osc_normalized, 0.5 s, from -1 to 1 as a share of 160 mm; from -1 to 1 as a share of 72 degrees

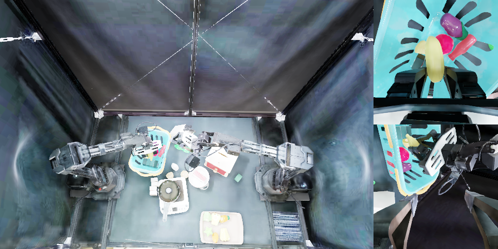R 123 73 297, 14 77 -62, 10 61 78, 61. L 133 222 96, 4 -1 -100, 29 -96 2, 25. Camera -231 37 1233, 44 -1 -90, 1 -100 2

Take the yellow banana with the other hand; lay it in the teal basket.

[0.000, 0.000, 0.000, 0.000, 0.000, 0.000, -1.00, -0.003, 0.002, -0.099, 0.006, 0.003, 0.002, 1.00]
